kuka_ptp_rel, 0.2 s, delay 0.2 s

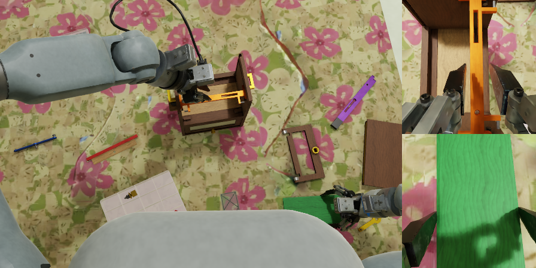R joints -44 24 -57 66 8 29 -24, 162 -376 5, -2 50 -86, 100 5 0, 88. L joints -25 -57 91 -93 -67 24 19, 450 -19 268, 6 -50 -86, -99 -14 1, 25. Camera 97 6 1200, 26 0 -97, -2 -100 0

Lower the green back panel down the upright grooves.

R: PTP_REL {A1 0.16, A2 -4.22, A3 0.24, A4 6.07, A5 -0.71, A6 -1.22, A7 1.16}
R: GRIP(46.8)
L: PTP_REL {A1 -0.39, A2 5.16, A3 -0.09, A4 -2.65, A5 -1.40, A6 -1.99, A7 1.97}
L: GRIP(25.2)
